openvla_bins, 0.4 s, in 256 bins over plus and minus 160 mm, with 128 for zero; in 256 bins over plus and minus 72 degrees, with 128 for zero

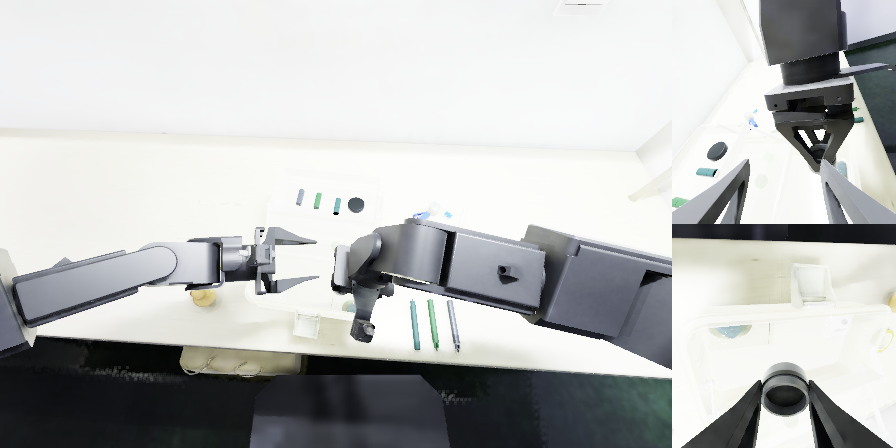R 14 108 541, -36 41 84, -93 -26 -28, 35. L -42 60 499, 95 -1 31, 7 98 -21, 54. Base. Camera 645, -1 -52 -86

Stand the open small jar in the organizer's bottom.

88 137 148 120 144 125 53 41 111 133 128 129 127 142 128 128 129
